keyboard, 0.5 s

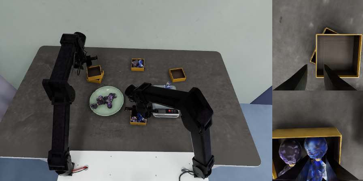R 31 807 366, 1 100 -1, 100 -1 -10, 23. L -299 712 635, -5 98 20, 97 0 25, 23. Camera 827, 0 83 55, 100 0 0

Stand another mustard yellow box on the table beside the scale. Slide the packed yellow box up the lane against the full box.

R> a8 r42 s24 i6 q1 l1 x1 L> f9 w1 i1 l1 x1
